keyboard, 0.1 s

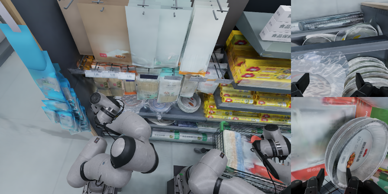R 961 1128 217, 48 79 -39, 79 -58 -21, 46. L -235 1046 594, 8 93 37, -98 0 22, 89. Camera 1196, 2 83 55, 100 -3 0

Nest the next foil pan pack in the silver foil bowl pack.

R> a8 r15 w6 x1
